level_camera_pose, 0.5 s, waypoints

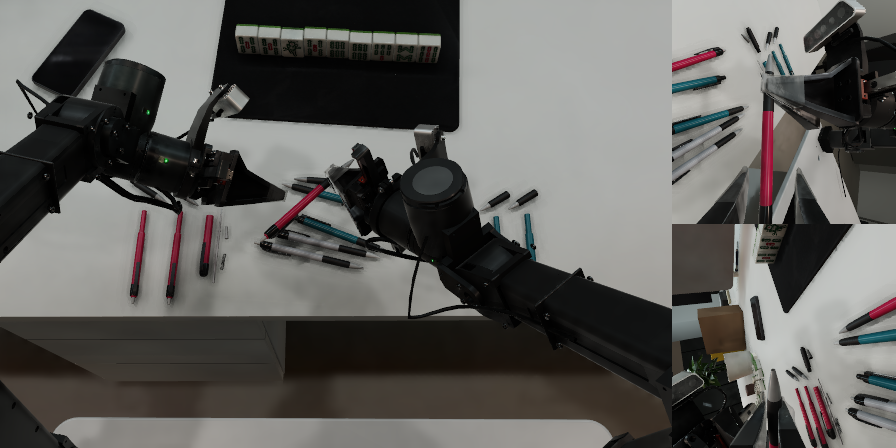R 5 719 347, -63 45 63, 31 89 -32, 10. L -73 696 316, 89 46 -8, 40 -83 -39, 29. Camera 850, 0 93 37, 100 0 0
R501680337437545563531589468010 L482674329589546492540417461029

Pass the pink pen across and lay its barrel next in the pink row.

R501678337436542565529591470000 L482674329588547494541419459030
